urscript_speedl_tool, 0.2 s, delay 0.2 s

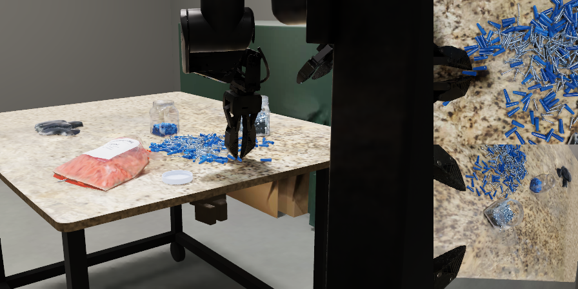R 239 230 1547, -53 76 37, 57 0 82, 95. L 49 367 1324, -5 99 13, 91 0 41, 13. Camera 382, 0 25 97, 100 2 0

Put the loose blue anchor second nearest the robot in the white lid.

speedl(in_tool([0.000, 0.000, 0.000, 0.00, 0.00, 0.00]), a=5) # right
rq_move(0) # right
speedl(in_tool([0.000, 0.002, 0.003, -0.02, 0.01, 0.00]), a=5) # left
rq_move(255) # left
